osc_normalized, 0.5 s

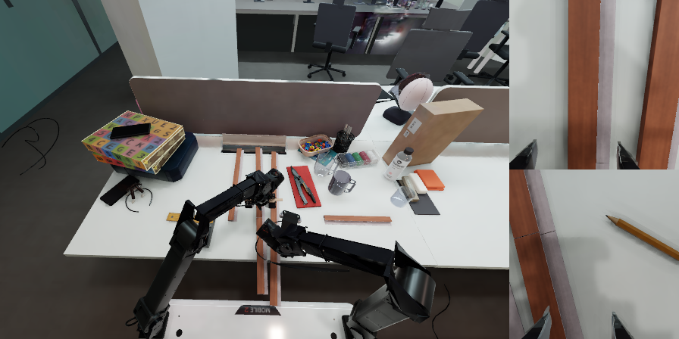R 254 -102 61, 47 -13 -87, -31 -95 -3, 38. L 403 -10 57, 30 2 -95, 3 -100 -1, 47. Camera -59 14 813, 66 0 -76, 2 -100 2

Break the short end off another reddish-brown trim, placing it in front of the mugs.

[-0.097, 0.287, -0.009, -0.036, -0.032, 0.278, 0.12, 0.000, 0.000, 0.000, 0.000, 0.000, 0.000, -0.10]
